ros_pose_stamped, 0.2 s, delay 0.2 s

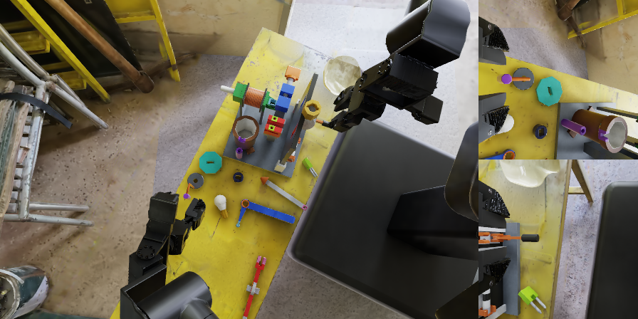R 218 -80 121, 22 3 -98, -14 99 0, 24. L 461 266 88, 13 -60 -79, -98 -21 0, 37. Camera 314 268 913, 9 -18 -98, -90 -44 0
right_pose: {position: {x: 0.2183, y: -0.0796, z: 0.1206}, orientation: {x: -0.068, y: 0.992, z: 0.010, w: 0.110}}
right_gripper: {position: 0.0239}
left_pose: {position: {x: 0.4612, y: 0.2656, z: 0.0877}, orientation: {x: 0.737, y: -0.592, z: 0.253, w: 0.205}}
left_gripper: {position: 0.0365}

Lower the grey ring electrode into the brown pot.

right_pose: {position: {x: 0.2183, y: -0.0797, z: 0.1205}, orientation: {x: -0.068, y: 0.992, z: 0.010, w: 0.110}}
right_gripper: {position: 0.0248}
left_pose: {position: {x: 0.4625, y: 0.2609, z: 0.0811}, orientation: {x: 0.736, y: -0.594, z: 0.254, w: 0.204}}
left_gripper: {position: 0.0307}
